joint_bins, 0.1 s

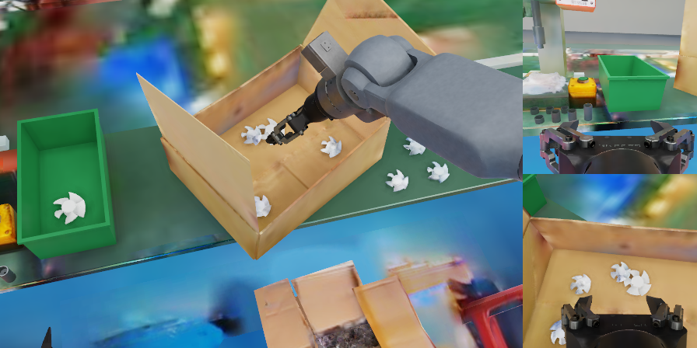R joints 49 45 -105 70 94 -33 -22, 666 -294 121, 39 28 -88, 56 -83 -1, 79. L joints 99 -81 -35 -127 -10 15 8, 411 203 74, 94 -16 -31, -16 -99 3, 103. Camera 157 -76 850, 49 -18 -85, -25 -97 6

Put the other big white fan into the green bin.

113 140 126 97 121 151 103 184 128 128 128 128 128 128 128 255
